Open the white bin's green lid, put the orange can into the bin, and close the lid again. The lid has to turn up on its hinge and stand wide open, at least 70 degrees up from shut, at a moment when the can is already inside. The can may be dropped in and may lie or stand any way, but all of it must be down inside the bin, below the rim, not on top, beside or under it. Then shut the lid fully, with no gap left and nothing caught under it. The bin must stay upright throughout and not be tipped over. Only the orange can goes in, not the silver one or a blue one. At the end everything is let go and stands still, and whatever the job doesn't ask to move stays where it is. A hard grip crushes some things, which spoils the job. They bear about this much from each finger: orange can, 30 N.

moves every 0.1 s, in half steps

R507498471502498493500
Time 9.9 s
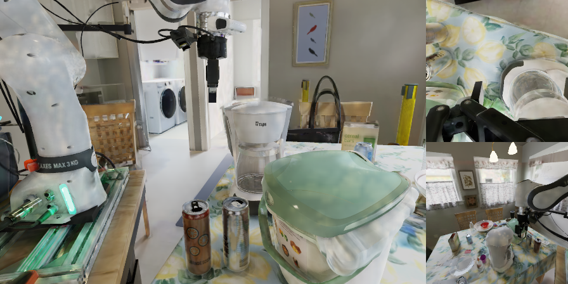C516 R496525426495600493498507600088e393414395

R512498440504496486500
R517496412504494480500
R514494417503494482500
R511490412502494477500
R511490412502492475500
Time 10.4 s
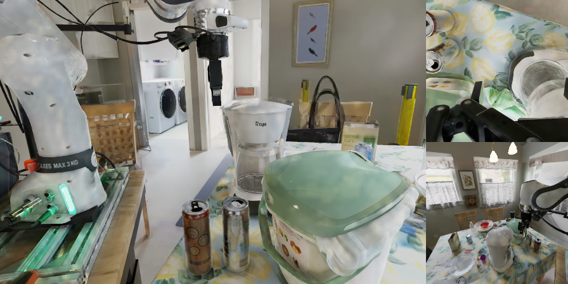C516 R499525415503600497497503600088e389415394

R514490399502490472500
R508492417500492479500
R507494415502492477500
R510498413501492476500
R514500402501490473500
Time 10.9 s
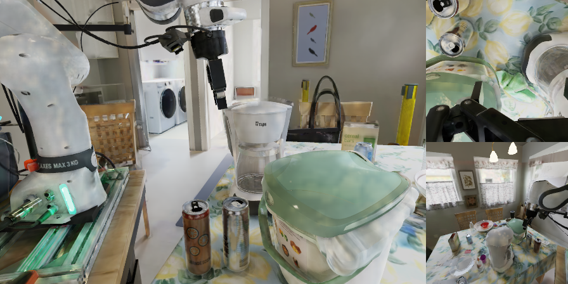C516 R502525400516599499494502600088e382417392

R508500420500492479500
R508504420500492479500
R511506417502492477500
R515512406502492475500
R510510423500492482500
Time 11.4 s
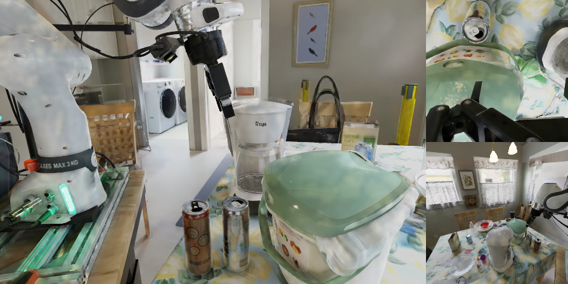C516 R505527385528596503491500600088e379418390

R509514421500492482500
R512516419500492479500
R514520412500492479500
R510522423499494483500
R510520431498494486500
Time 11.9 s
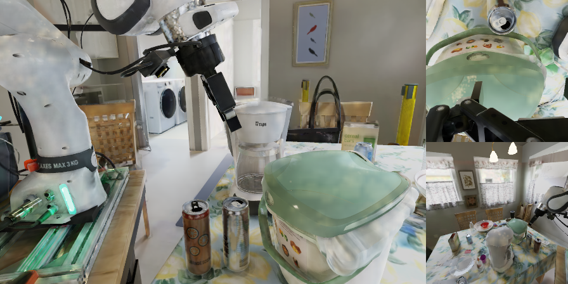C516 R506530372538592506488499599088e380418386

R513518441498494486500
R513516447500494487500
R513514457501494489500
R511512467499494490500
R512508474501494492500
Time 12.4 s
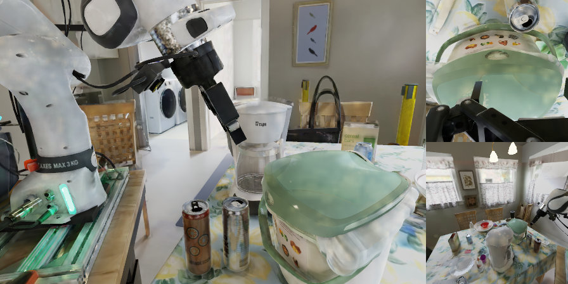C516 R507533363544590507485500599088e382418382

R512506477501496492500
R512504477501496492500
R512504477499498493500
R512504477499498493500
R513502481
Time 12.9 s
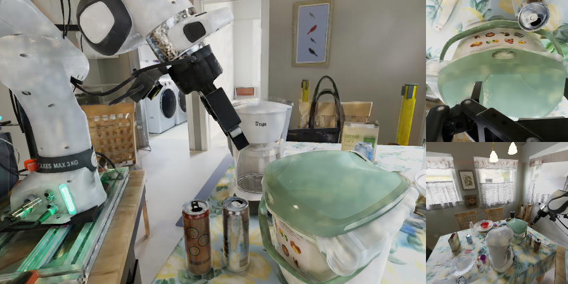C516 R508534360547588508484500599088e383418379

R511500485
R509498489
R511496491
R511496491
R511496491
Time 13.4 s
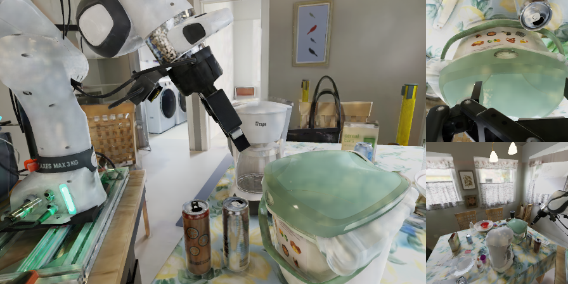C516 R508534360547588508484500599088e384418379

R509498492
R506500495
hold
hold
hold
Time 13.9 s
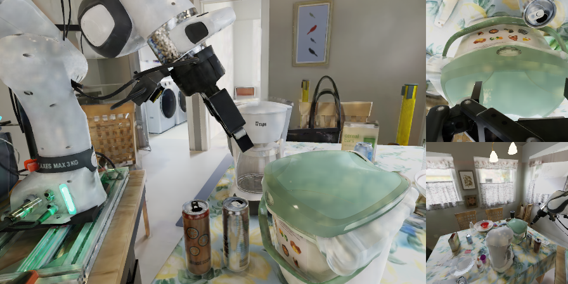C516 R509534359548587508483500599088e385418378

hold
hold
hold
R503522492502500496460
R507548481502502493460
R509572474502502493460
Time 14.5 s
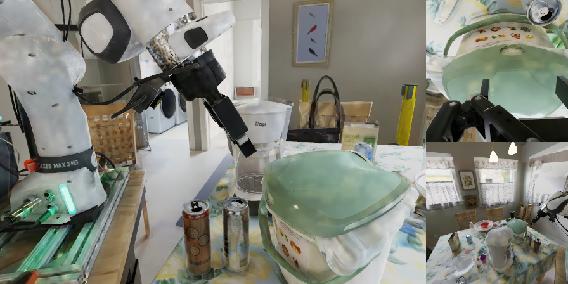C516 R511536357551586508484500599069e388418374

R509586471500502494460
R511590472500502494460
R515588471499502493460
R518582469501502492460
R521580472501502492468
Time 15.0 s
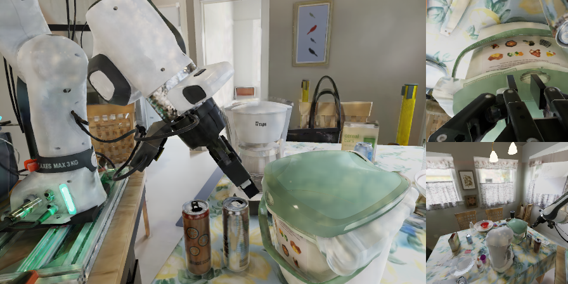C516 R512553350555584506487501599017e404422358

R527582485502500493479
R534586503505500493489
R531566515508498494500
R534558521509498495500
R532552520509498495500
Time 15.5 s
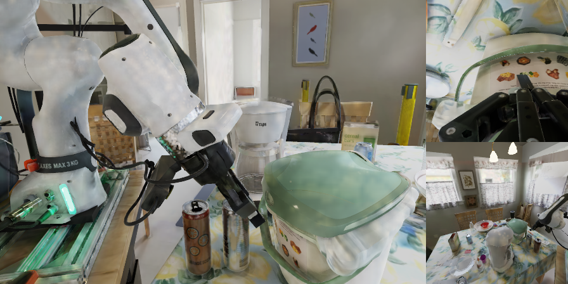C516 R515565348555583505487503599000e416429346

R537542516507500496500
R541532517507500496500
R544520518506500495500
R543510516506500495500
R533504514505500496500
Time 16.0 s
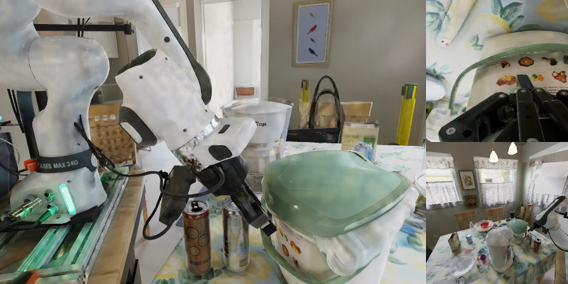C516 R520570349556583506487502599000e424435341

R524502513505500496500
R516498513
R510496512506500498500
R508490512506500498500
R506484513506500498500
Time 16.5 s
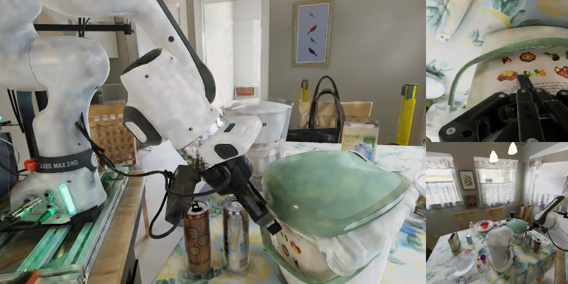C516 R522570349556582506487502599000e425435341

R503472513506500498500
R498462513506500495500
R492450512506500495500
R485440513506500495500
R486422517508498494500
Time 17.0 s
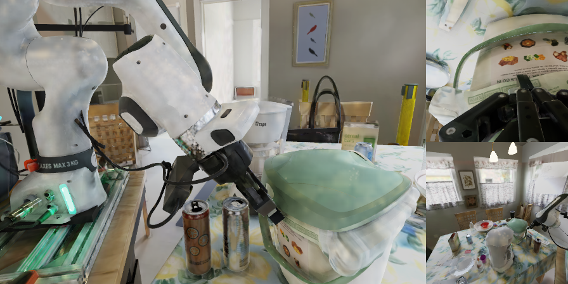C516 R523562348560580506488502599000e418432343

R484410519506498492500
R490396519505498490500
R494390521505498490500
R505384525506498495500
R514382525
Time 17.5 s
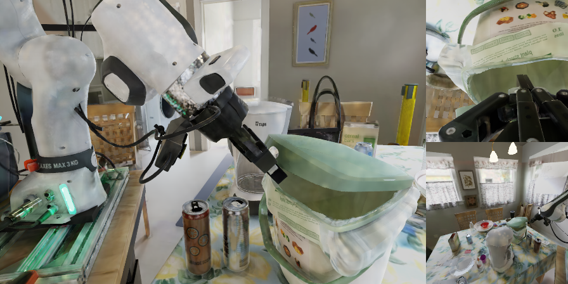C516 R524542348565575507488501599000e402425352

R528380524503498503500
R539380522501498507500
R558384519499498511500
R568388515499500511500
R583398514498500513500
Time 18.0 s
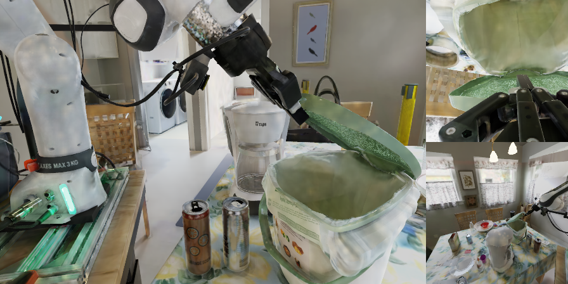C516 R534520352565576509486500599000e396419365

R591408512498502513500
R598422511498502513500
R603432510498502513500
R597448512498502513500
R586464511499504511500
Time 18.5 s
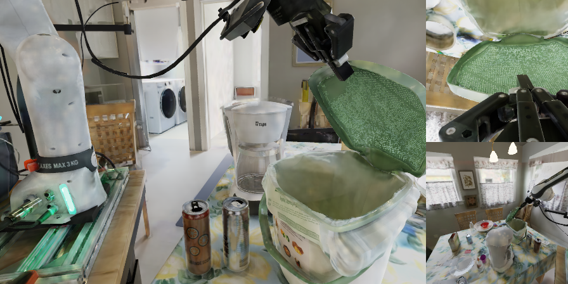C516 R551505354562578509485501599000e406416372

R570476506501504510500
R555486503499504508500
R536492499501504507500
R526494499501502507500
R521496500502502506500
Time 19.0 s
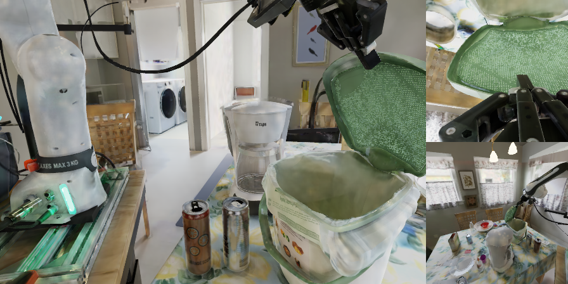C516 R560502355561579507487501599000e415415376

R520496502502500506500
R521496503502500506500
R520498504502500506500
R518498503
R518498503
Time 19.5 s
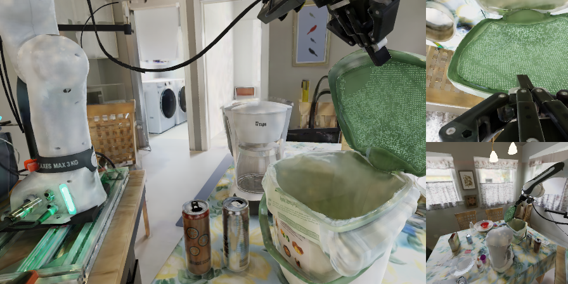C516 R564501356560579507487500599000e419415379

R513500502
R507500502
hold
R497502503
R495502504
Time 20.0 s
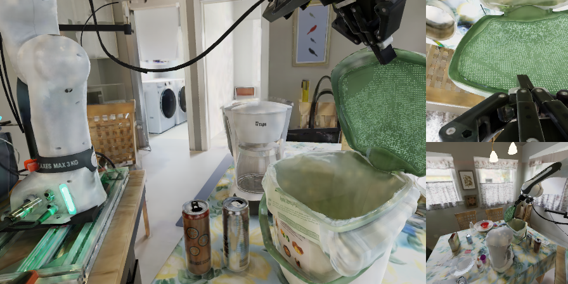C516 R566500356560580507487501599000e421415380

R494504502
R496502501
hold
hold
hold
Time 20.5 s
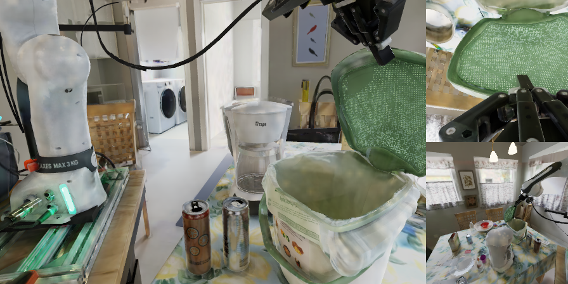C516 R565501356559581508487500599000e421415380

hold
hold
R472508511500502506540
R443514520499502511540
R417518529497504515540
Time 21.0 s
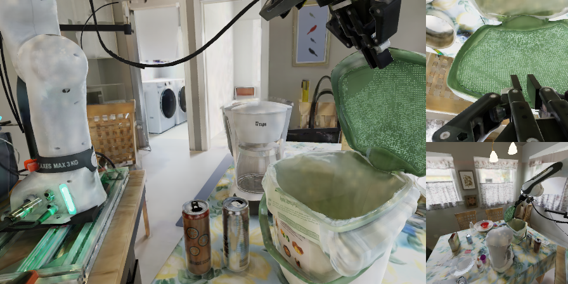C516 R563502356555583506488500599019e419414380

R427512528501502510540
R418510530502502509540
R411512531503504510540
R398518532502504514540
R394526530502504514535
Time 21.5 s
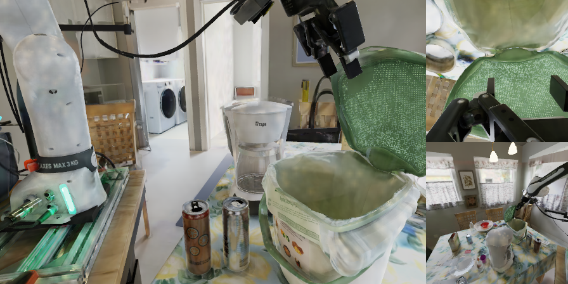C516 R551506359548588505490499599063e411414378

R391530527500506516526
R390536522500506516515
R419524519499504511506
R421526515499504511500
R418530512498504513500
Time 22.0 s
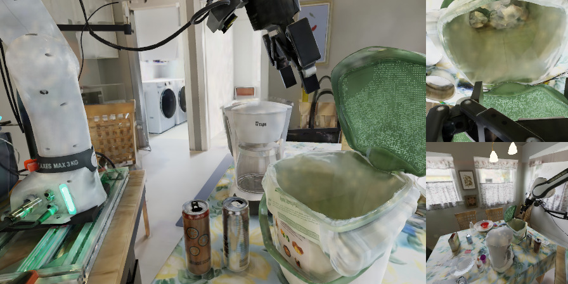C516 R534514362537593505493497600088e401415377

R408538510497506515500
R427528510496504511500
R424528510496504511500
R420532511496506511500
R408538510495506515500
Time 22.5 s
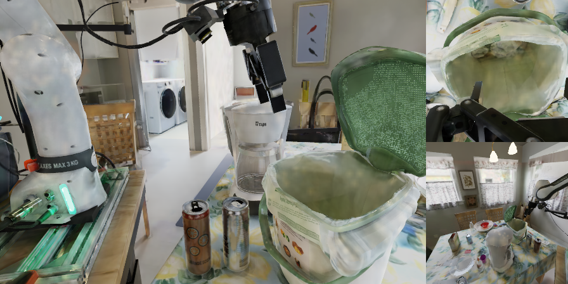C516 R522521363526596504496497600088e396415377

R426528508495504510500
R426530508496504511500
R420532508495506512500
R411540507495506515500
R430530507495506510500
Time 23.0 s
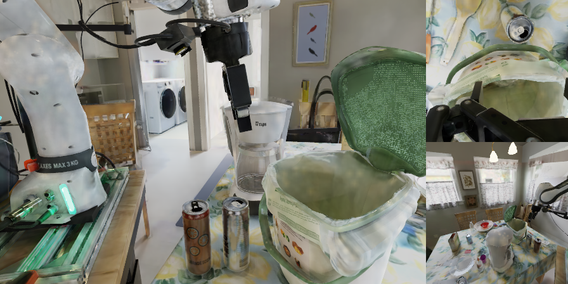C516 R509529363516599503499497600088e391416378

R433536507495504510500
R431544506495504510500
R424554504495506512500
R427566504493506511500
R432574503493504511500
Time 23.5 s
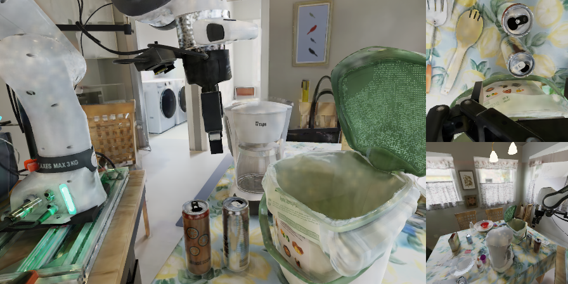C516 R497538364507600504502496600088e390416379

R442576502494504508500
R460560500493502504500
R470556499493502501500
R478550495493502501500
R480548496494502500500
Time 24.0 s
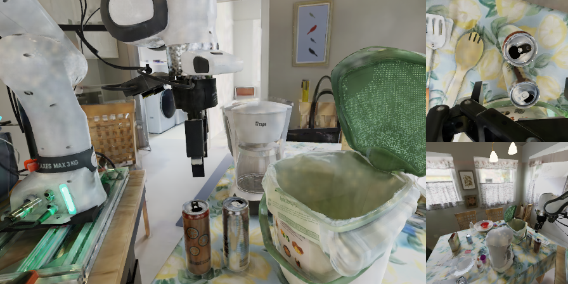C516 R489548365501600503503497600088e393415381

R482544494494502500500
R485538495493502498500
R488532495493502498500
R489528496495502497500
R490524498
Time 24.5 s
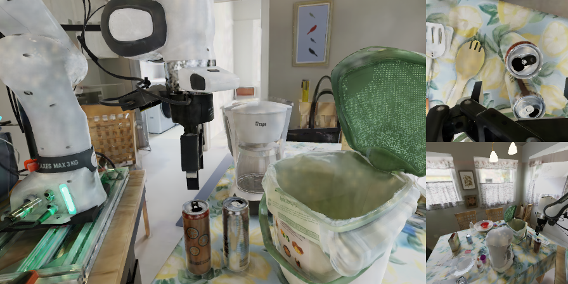C516 R487554365499600502504498600088e398414381

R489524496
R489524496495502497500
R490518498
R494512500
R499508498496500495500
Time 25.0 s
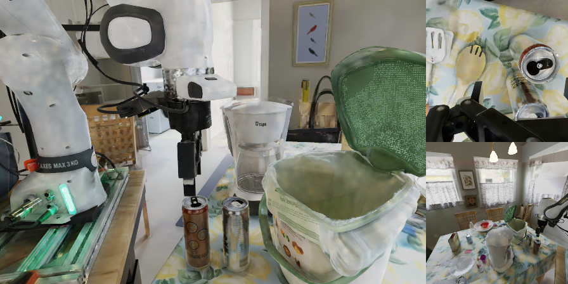C516 R485557365498600502504498600088e400414381

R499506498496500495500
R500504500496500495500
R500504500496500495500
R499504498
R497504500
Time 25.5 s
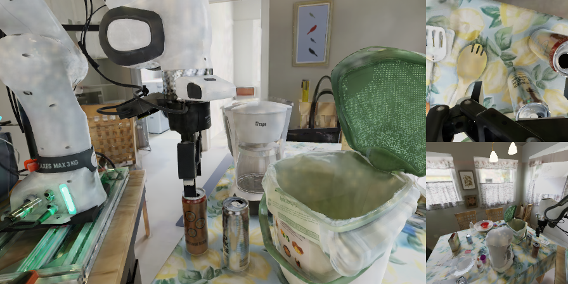C516 R485557364499600500504500600088e401414381

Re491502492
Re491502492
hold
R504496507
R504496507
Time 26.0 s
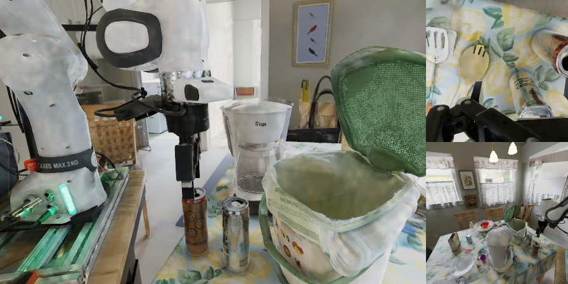C516 R485558364500600500505501600088e400414381

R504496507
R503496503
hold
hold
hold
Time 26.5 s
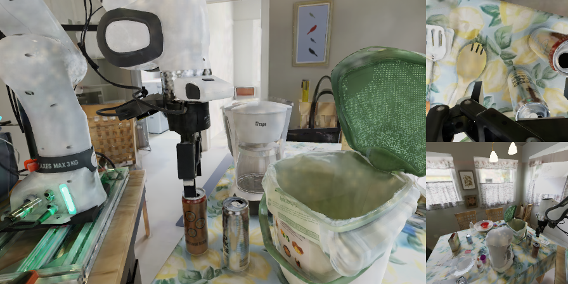C516 R486557365500600500504500600088e400414380

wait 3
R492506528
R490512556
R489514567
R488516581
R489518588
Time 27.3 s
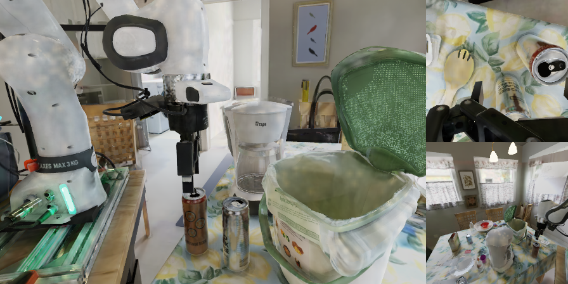C516 R484559374498600500504500600088e400414381

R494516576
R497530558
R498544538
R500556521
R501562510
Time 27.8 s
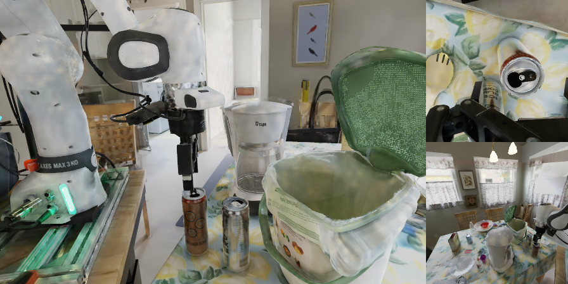C516 R482564383500600500503500600088e404414382

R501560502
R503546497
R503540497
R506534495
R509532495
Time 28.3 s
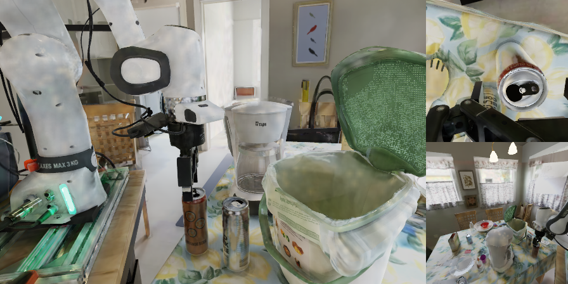C516 R482570384500600500504500600088e415413384

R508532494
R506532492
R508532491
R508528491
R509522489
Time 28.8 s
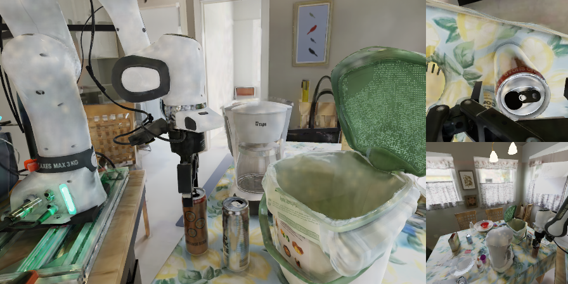C516 R482574385499600501505499600088e421414386

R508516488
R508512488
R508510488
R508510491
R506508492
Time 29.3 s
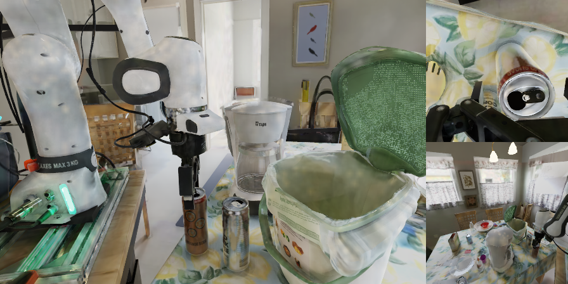C516 R482575384500600500505500600088e423414387

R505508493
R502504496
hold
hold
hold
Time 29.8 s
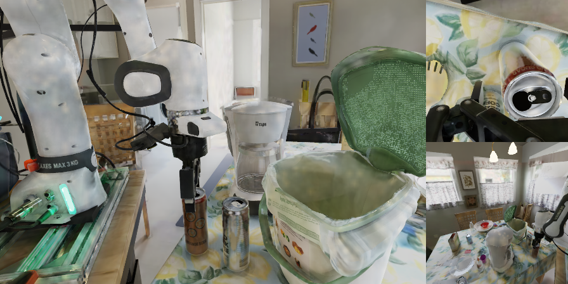C516 R483576383499600500504500600088e426414388

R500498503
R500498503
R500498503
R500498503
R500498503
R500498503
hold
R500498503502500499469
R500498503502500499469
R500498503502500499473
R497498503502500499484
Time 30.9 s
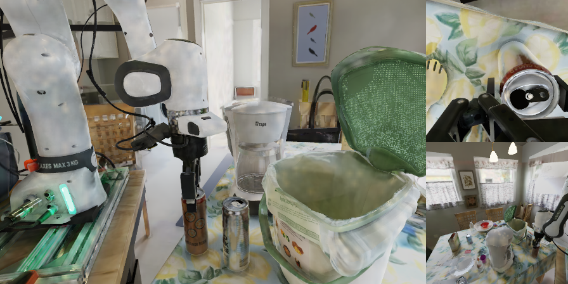C516 R483576383500600500504500600060e426414388

R497498503500500500495
R496498501
hold
hold
hold
hold
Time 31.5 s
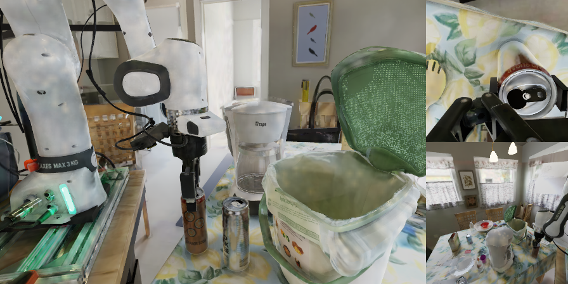C516 R483575383500600500504500600058e425414388

hold
hold
R500462497
R499424498
R503388500
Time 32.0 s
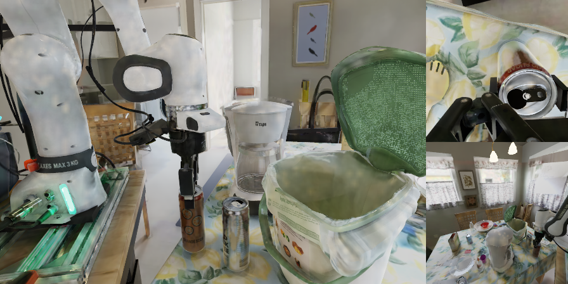C516 R482572383498600499503501600058e418414386

R508362501
R508350503503502495500
R504350505503500495500
R501392507
R499434508
